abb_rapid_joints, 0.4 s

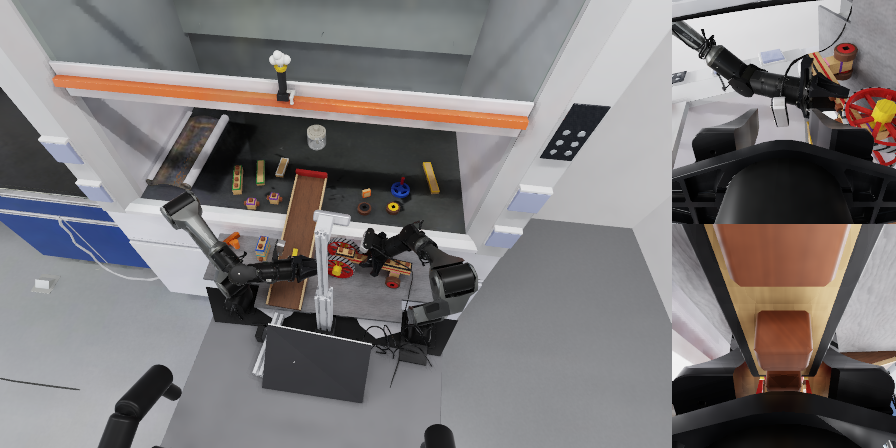R joints 24 77 -33 49 47 -95, 170 -94 21, 1 59 -81, -100 8 4, 31. L joints -123 47 -16 -84 -55 -15, 41 37 158, 37 -91 -18, 10 23 -97, 49. Camera -461 -101 1108, 57 10 -82, 17 -98 1
T_ROB_R: MoveAbsJ [23.9,77.3,-33.3,48.9,46.8,-95.0], vmax, fine, tool0;
T_ROB_R: g_MoveTo 31.2;
T_ROB_L: MoveAbsJ [-123.3,46.6,-15.9,-84.1,-55.0,-14.6], vmax, fine, tool0;
T_ROB_L: g_MoveTo 49.4;

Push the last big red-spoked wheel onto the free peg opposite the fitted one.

T_ROB_R: MoveAbsJ [23.7,77.5,-32.9,49.3,46.6,-95.5], vmax, fine, tool0;
T_ROB_R: g_MoveTo 53.2;
T_ROB_L: g_MoveTo 50.5;
